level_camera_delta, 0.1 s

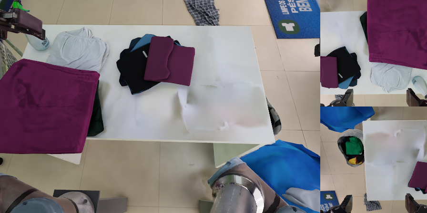R 380 340 285, 1 89 45, -100 -1 4, 88. L -325 339 342, 4 91 42, -100 2 7, 88. Camera 749, -2 91 41, 100 2 0

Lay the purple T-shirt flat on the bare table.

L587546572487505497500
